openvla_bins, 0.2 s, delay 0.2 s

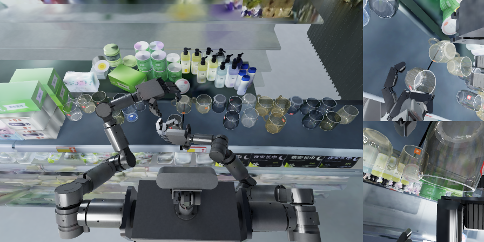R -24 18 1154, 14 -66 74, 96 28 7, 112, tips -60 -34 151, -97 -162 147, -73 -181 144, -6 -90 64. L -77 -78 1041, 21 64 74, 59 -68 42, 99, tips -59 60 142, -81 168 130, -61 199 127, -11 105 33. Camera 1013, -1 -57 -82

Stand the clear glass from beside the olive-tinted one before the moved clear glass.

128 128 128 128 127 128 234 128 128 128 128 128 128 128 128 128 128 128 128 128 128 129 129 129 129 201 128 128 128 128 128 128 128 128 128 128 128 128
